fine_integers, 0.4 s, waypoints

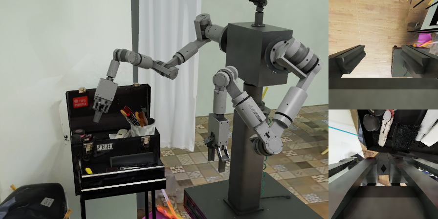R 741 -153 156, 42 26 -87, -91 10 -41, 0. L 392 463 146, -1 -3 -100, -2 -100 3, 74. Camera 1023 1616 850, -32 -88 -34, -94 34 0
74057,-15318,15556,-18247,19025,-1484,0,39164,46349,14597,31127,-238,-183,7420

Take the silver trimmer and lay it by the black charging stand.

74042,-16630,14428,-18016,19483,-1708,4735,39122,46381,14613,31129,-204,-160,7420
